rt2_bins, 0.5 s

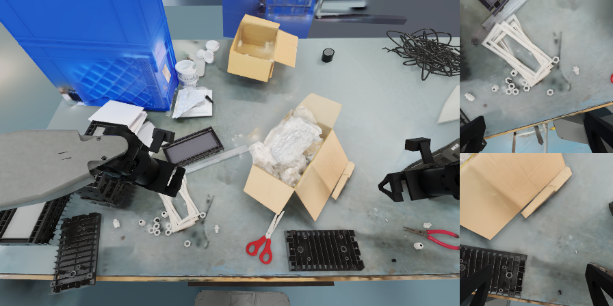R 418 -373 271, 37 7 -93, 18 -98 0, 89. L 397 237 306, 20 -6 -98, -28 -96 0, 89. Base. Head 0 58. Camera 160 62 819, 53 1 -85, 2 -100 0

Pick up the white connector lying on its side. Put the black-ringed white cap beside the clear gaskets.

0 128 128 128 128 128 128 2 128 128 128 128 128 128 2 147 132 128 128 128
